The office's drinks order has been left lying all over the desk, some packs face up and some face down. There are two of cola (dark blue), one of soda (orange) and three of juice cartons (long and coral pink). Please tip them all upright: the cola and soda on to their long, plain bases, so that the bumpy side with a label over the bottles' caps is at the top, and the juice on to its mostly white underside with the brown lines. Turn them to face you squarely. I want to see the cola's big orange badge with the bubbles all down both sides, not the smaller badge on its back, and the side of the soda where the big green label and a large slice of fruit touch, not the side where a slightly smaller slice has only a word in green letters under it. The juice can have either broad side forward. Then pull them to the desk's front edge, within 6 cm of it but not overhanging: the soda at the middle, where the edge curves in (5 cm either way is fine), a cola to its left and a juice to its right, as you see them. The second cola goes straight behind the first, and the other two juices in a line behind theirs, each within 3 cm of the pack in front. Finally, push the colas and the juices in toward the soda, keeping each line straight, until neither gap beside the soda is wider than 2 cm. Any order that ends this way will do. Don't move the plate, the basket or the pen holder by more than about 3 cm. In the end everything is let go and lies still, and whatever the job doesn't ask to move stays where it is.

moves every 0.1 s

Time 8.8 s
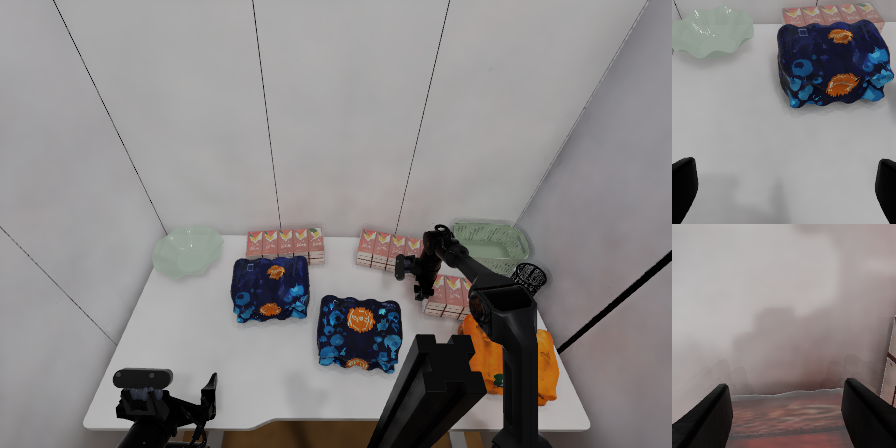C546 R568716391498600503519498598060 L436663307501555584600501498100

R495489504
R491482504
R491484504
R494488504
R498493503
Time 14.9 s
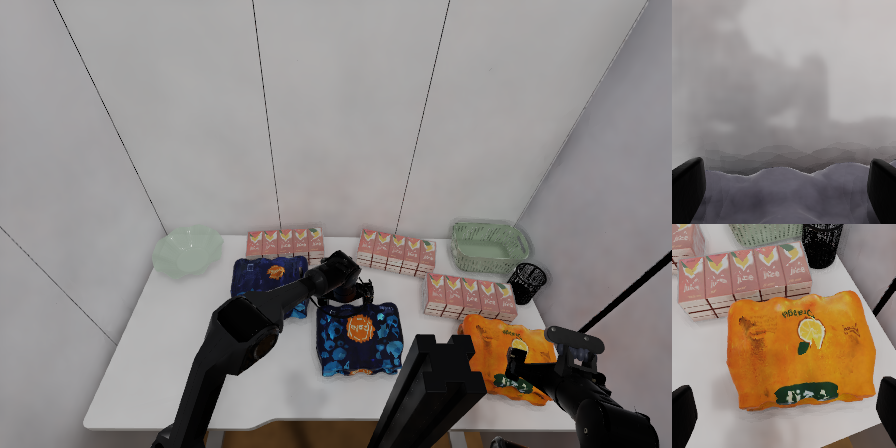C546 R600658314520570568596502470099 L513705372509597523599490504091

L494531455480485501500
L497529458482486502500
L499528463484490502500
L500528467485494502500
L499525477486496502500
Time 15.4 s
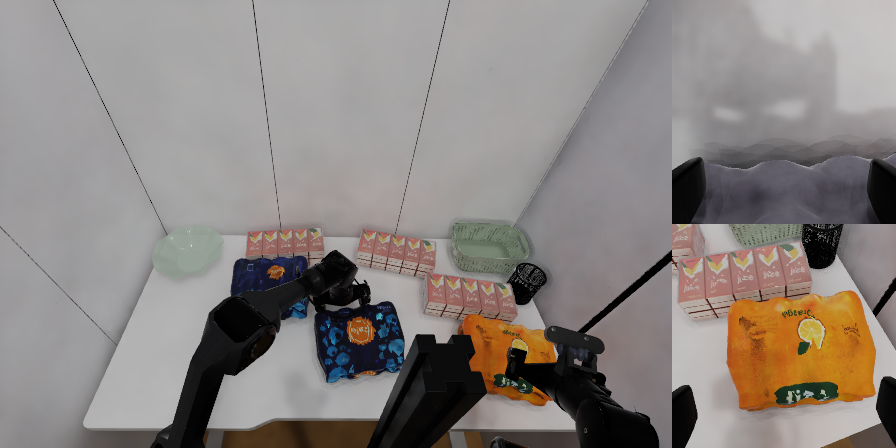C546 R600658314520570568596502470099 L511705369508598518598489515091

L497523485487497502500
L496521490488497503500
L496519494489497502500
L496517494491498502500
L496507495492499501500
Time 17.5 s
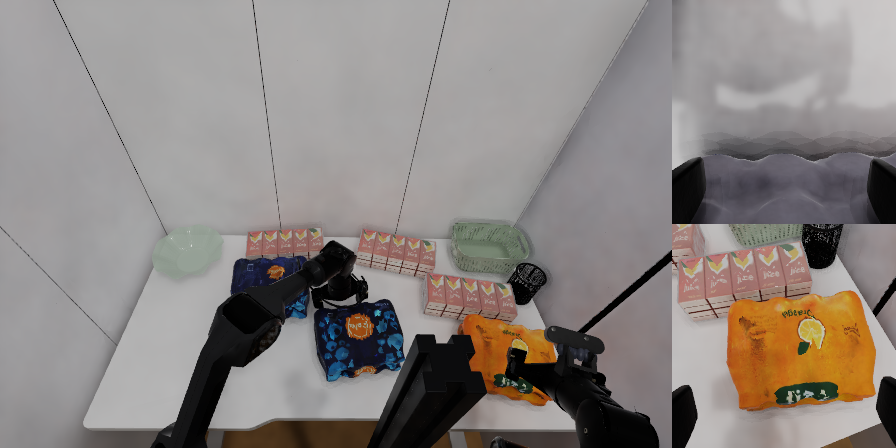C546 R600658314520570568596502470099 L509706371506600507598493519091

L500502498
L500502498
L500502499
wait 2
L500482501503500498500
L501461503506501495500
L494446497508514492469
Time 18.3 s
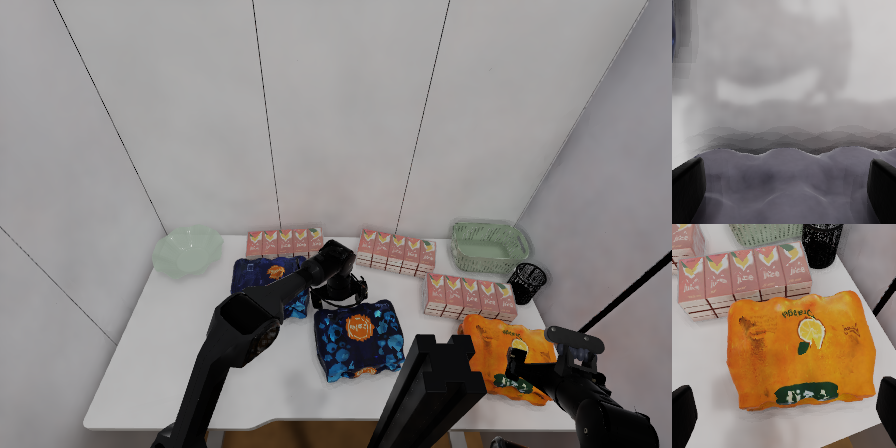C546 R600658314520570568596502470099 L508703369507600506598492518084

L489435494510528489469
L485447492512541488484
L482463490512547489500
L480476489514548490500
L481480490517547489500
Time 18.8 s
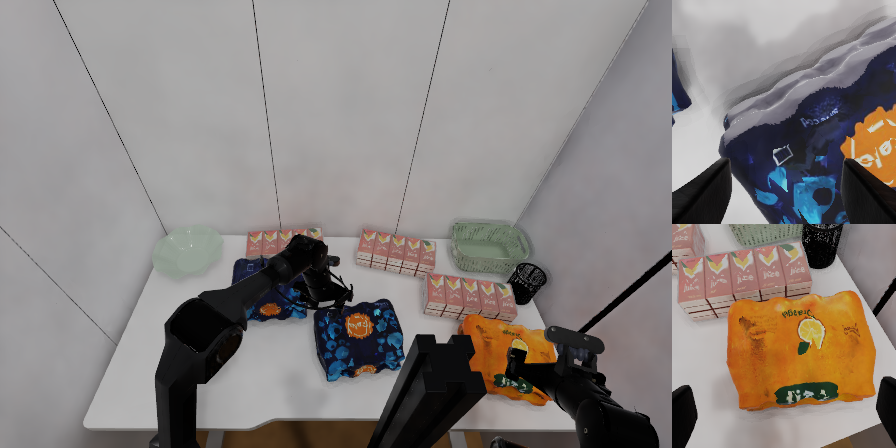C546 R600658314520570568596502470099 L501691358522597499591479465061

L482480491520546488500
L483479491523545487500
L484481491525544487500
L484482490527543488500
L483487491529540489500
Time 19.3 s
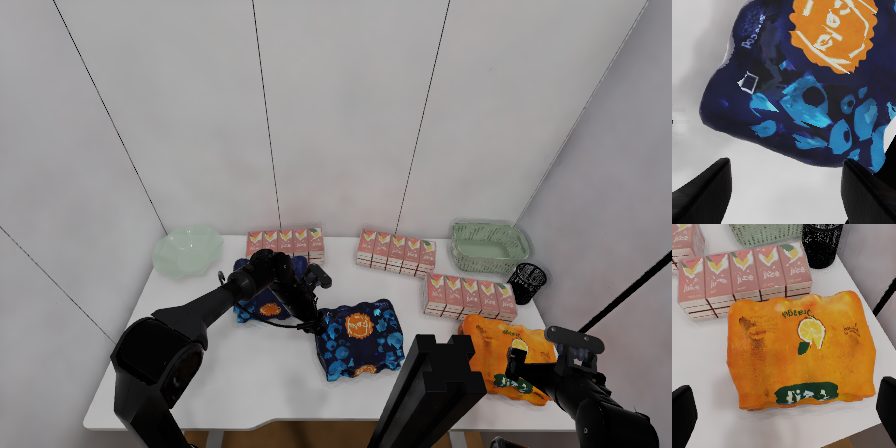C546 R600658314520570568596502470099 L493689346539592496548477415061

L483491491531538490500
L488504499526526492500
L493515507520516495500
L496509514515506497500
L497500517512502498500
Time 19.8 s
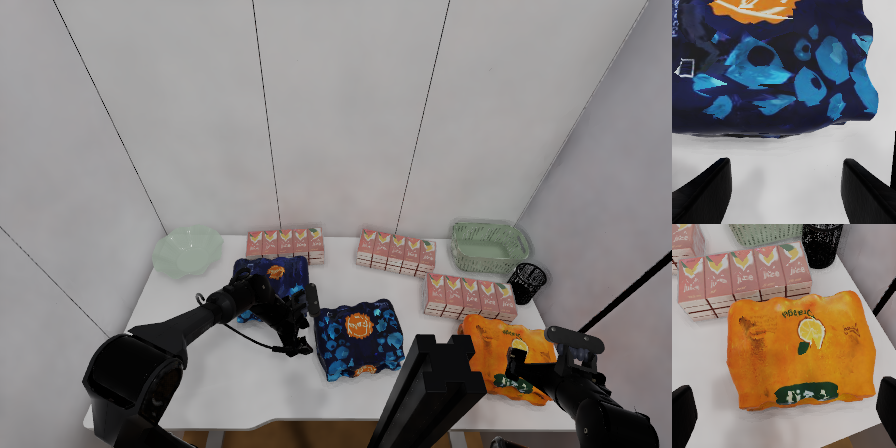C546 R600658314520570568596502470099 L490694340547588499517490402061

L498494517510500499500
L498493516509499500500
L498493516509499500500
L497493516508499500500
L498493513507500500500
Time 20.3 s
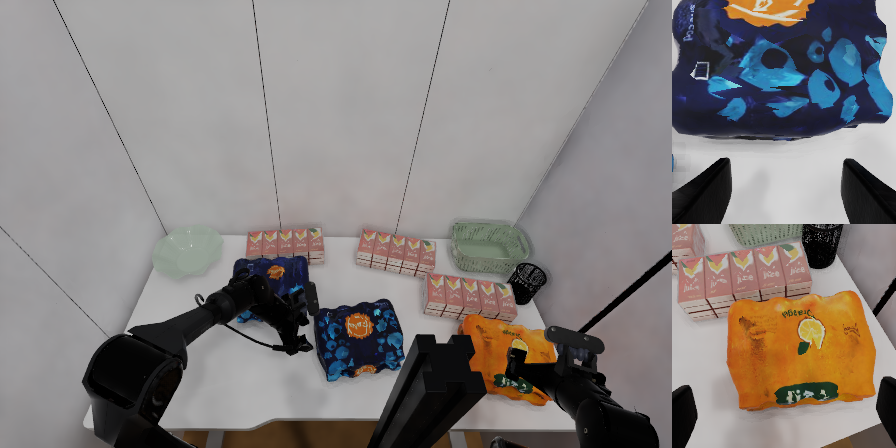C546 R600658314520570568596502470099 L489694342548588503518493402061

L498493509505500500500
L499494506504500500500
L499496504
L500498502
hold
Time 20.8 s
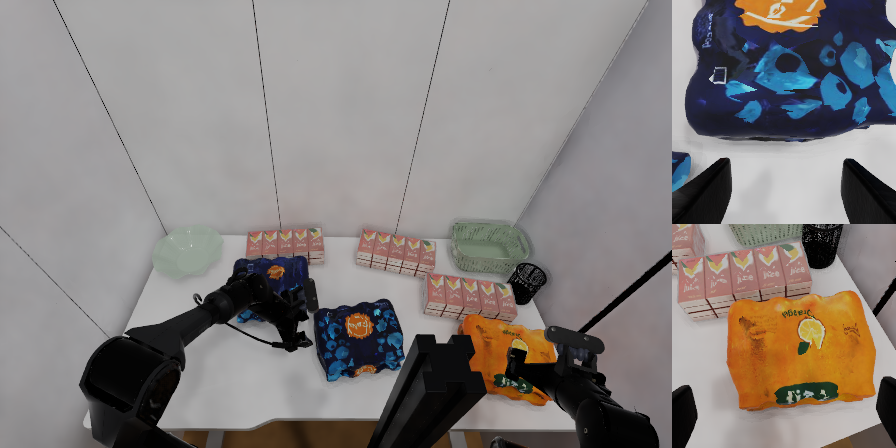C546 R600658314520570568596502470099 L489692344548587506518497402061

hold
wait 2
L501515500
L501530501
L501535500
L502542498
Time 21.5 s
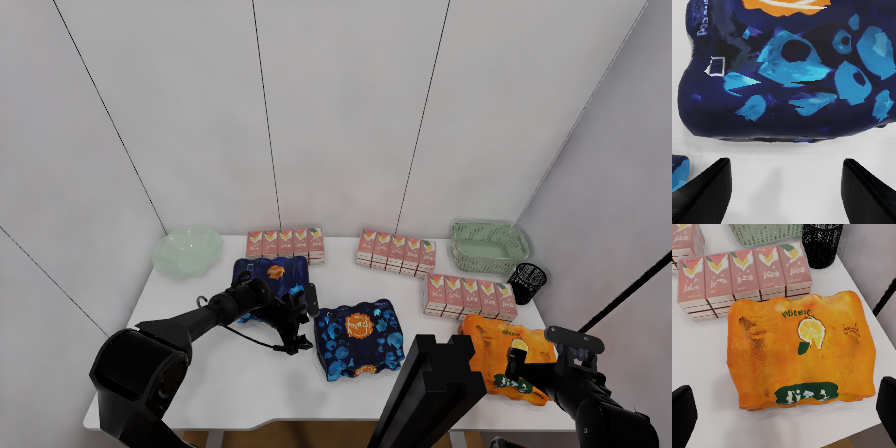C546 R600658314520570568596502470099 L489699345548587508517500402061

L502544498498498500500
L505536499
L508526499
L521513499498498499500
L531505499497497499500
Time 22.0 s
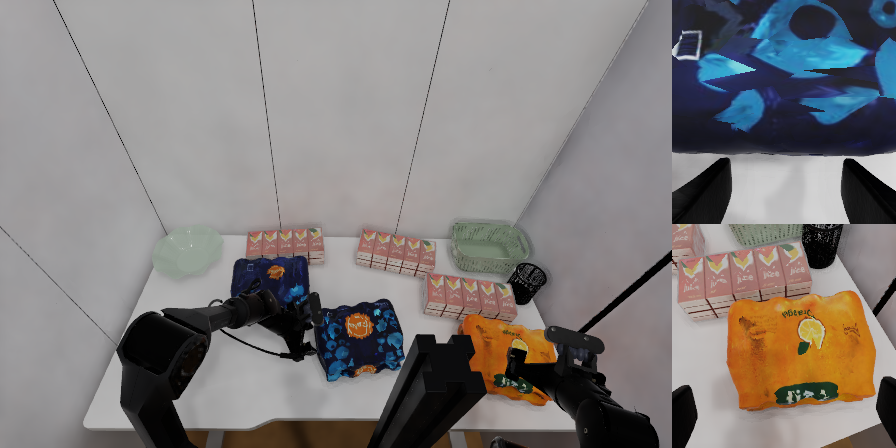C546 R600658314520570568596502470099 L492709347547587510519501402061

L539500502498495498500
L548498502497494498500
L552498503498493497500
L551497504498492497500
L546496505499492497500
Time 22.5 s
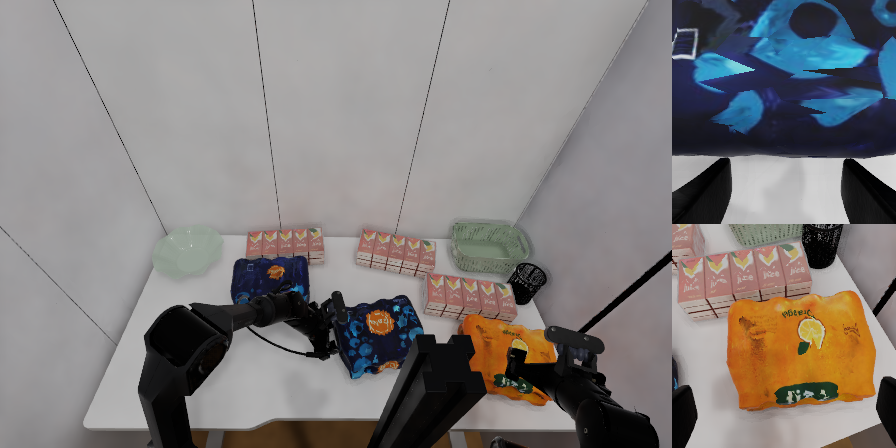C546 R600658314520570568596502470099 L507710347546588510524499403061

L541495507500492497500
L533495507500493497500
L527495507501494497500
L520495506501495496500
L515496505501495496500
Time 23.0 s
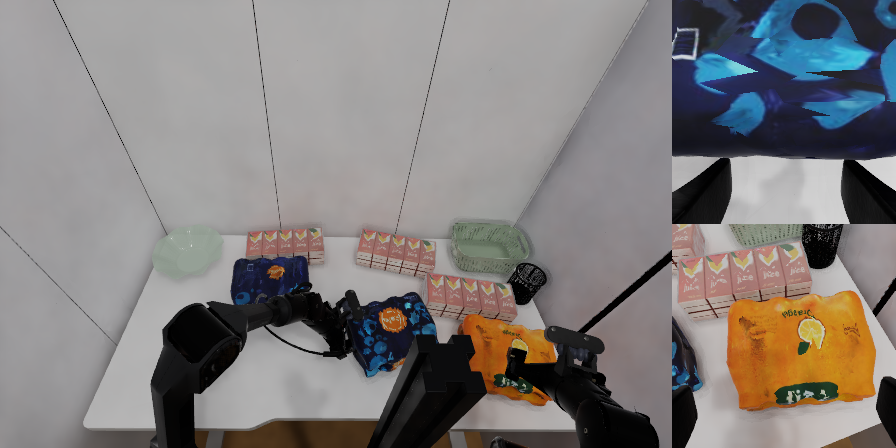C546 R600658314520570568596502470099 L514710348545589511528498404061

L507499502502496497500
L502501500502496496500
L499503499502496496500
L500502499501497497500
L497494498
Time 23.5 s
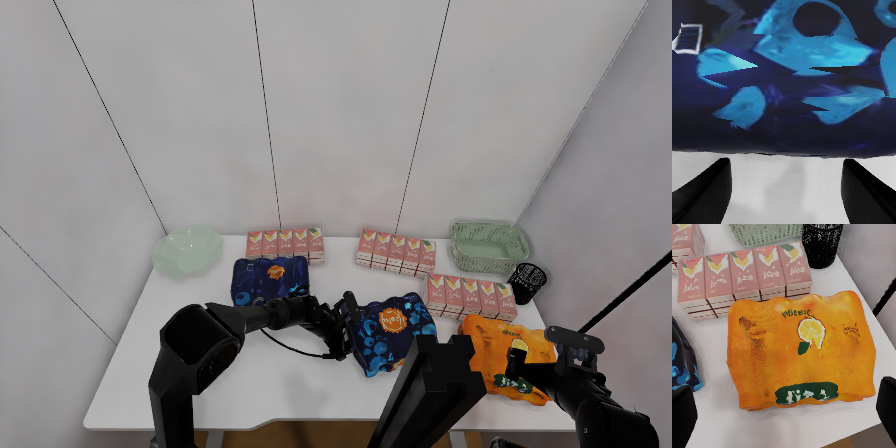C546 R600658314520570568596502470099 L514710348548587513529499404061

L493487496
L494488496
L495495495
L496503494
L496504494497500502500
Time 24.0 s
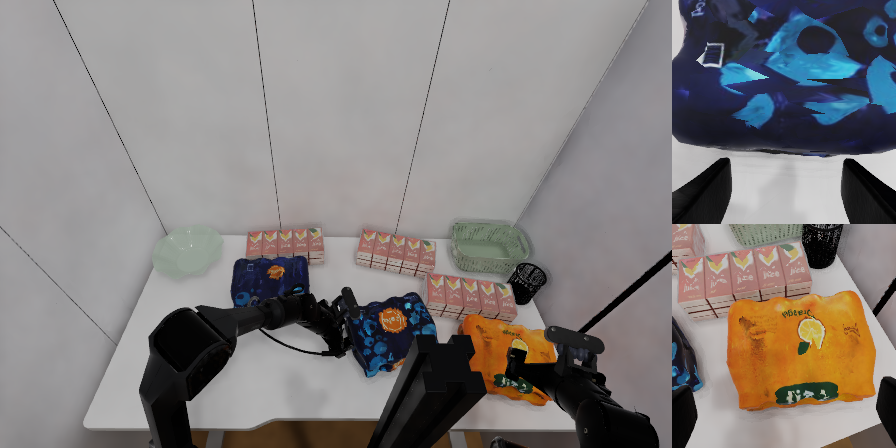C546 R600658314520570568596502470099 L513706348549586516531500405061

L496504494497500501500
L497504495
L498503496
L499502497
L500501499
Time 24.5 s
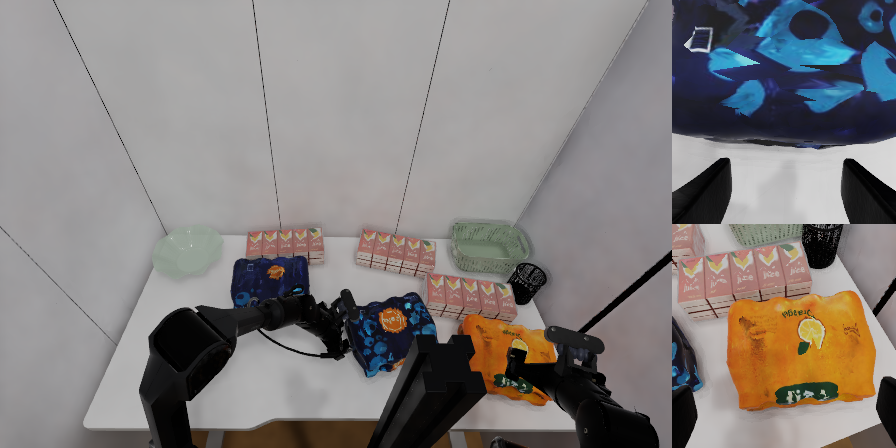C546 R600658314520570568596502470099 L512707347548587514531498405061

hold
hold
hold
L501479500
L501458499501501499500
L496457498517510503539
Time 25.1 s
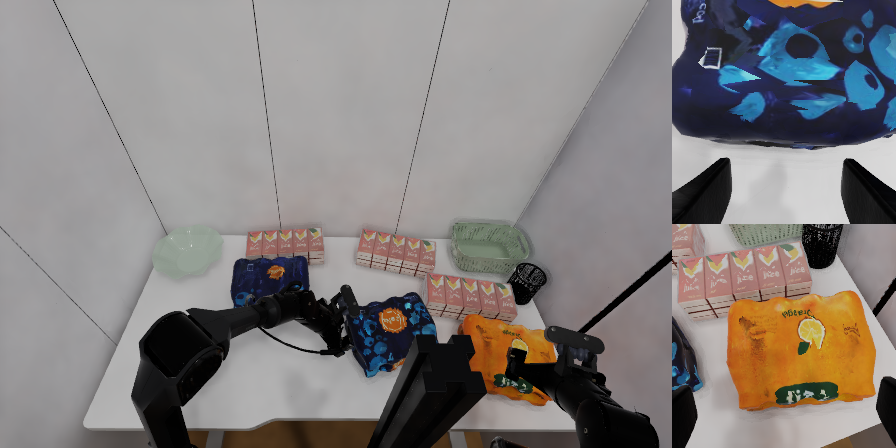C546 R600658314520570568596502470099 L512700346549586514530499405068

L491467498534519507539
L492487492546528508524
L495500486550533508505
L501500478551536505500
L506494472551538503500
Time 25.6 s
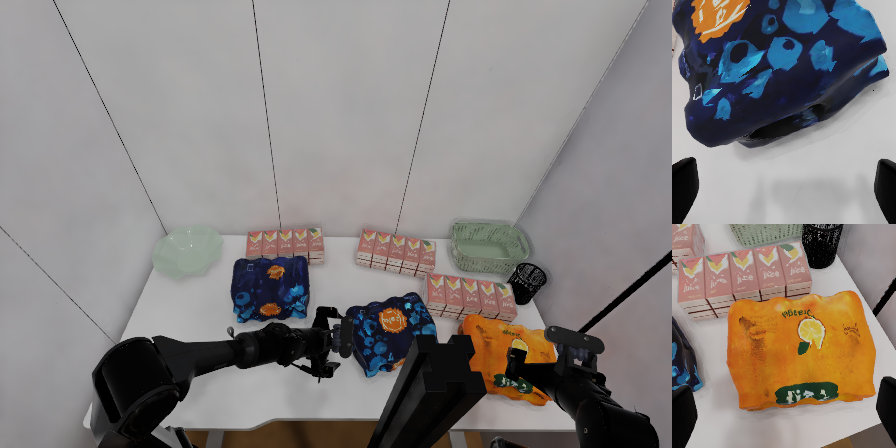C546 R600658314520570568596502470099 L508697341551576539494549413099

L518489467551540499500
L528487463551542497500
L548499465546541494500
L562514467541539493500
L549528478527526493500
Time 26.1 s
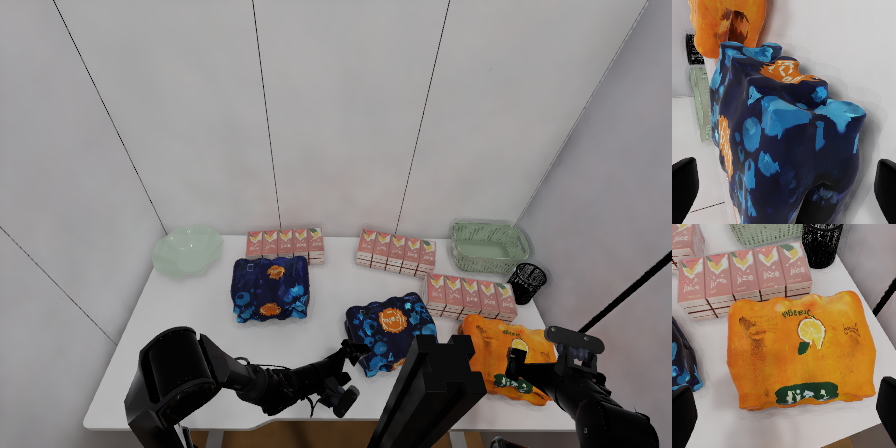C546 R600658314520570568596502470099 L521701327579545542461589478099

L530534488515515494500
L515520495507507495500
L509506497503504496500
L507497499502502496500
L506496499501502497500
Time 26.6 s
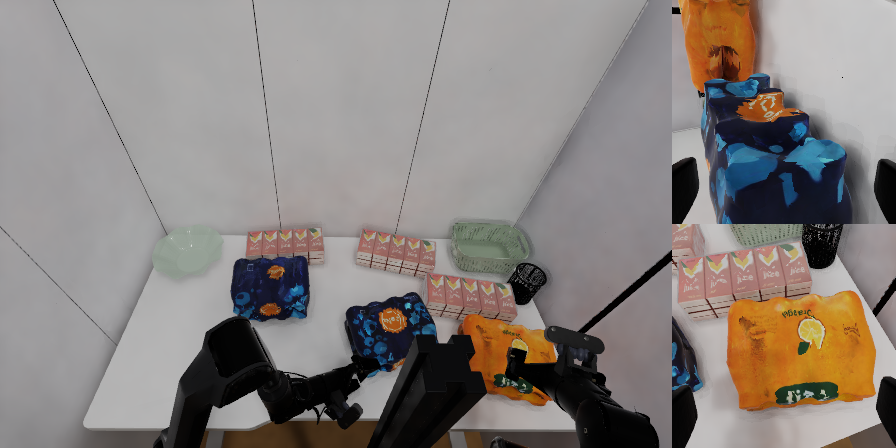C546 R600658314520570568596502470099 L526708325583539539462592489099

L505497499501502497500
L505498498501502498500
L504498498
L503499499
L502499499
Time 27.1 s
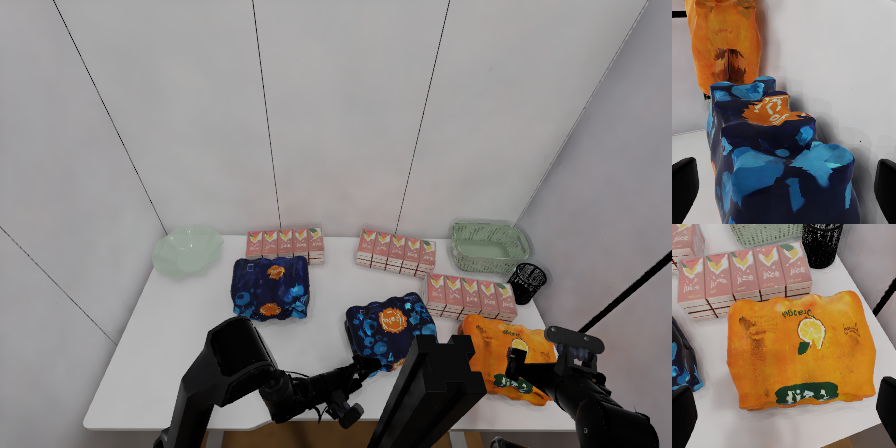C546 R600658314520570568596502470099 L527708325585538538463592491099

hold
hold
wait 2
L502503499
L504506499500499500500
L508507505
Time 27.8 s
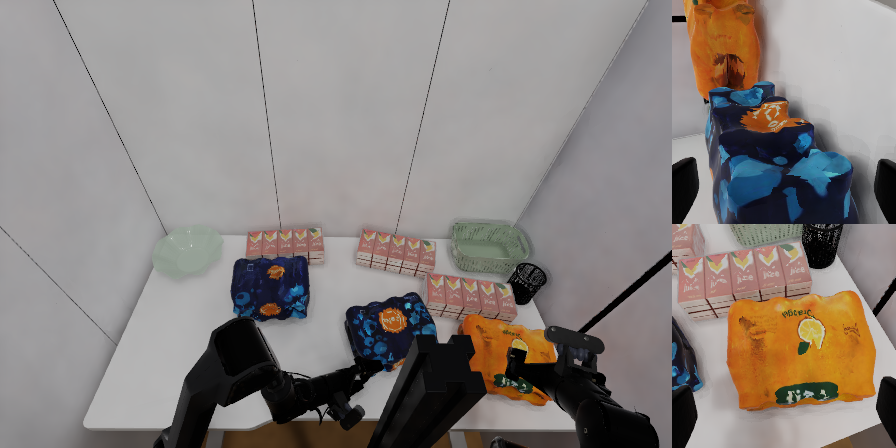C546 R600658314520570568596502470099 L528708324585538537463593491099

L510505511
L510502516
L509503517
L507504515
L506504513
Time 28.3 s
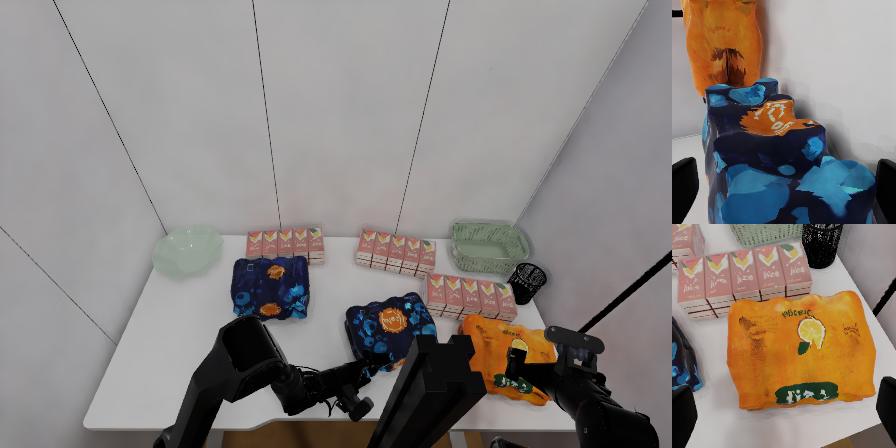C546 R600658314520570568596502470099 L532709329585537537464593491099

L504501509
L502500506
L500499504
L500498504
L500498504500499499460
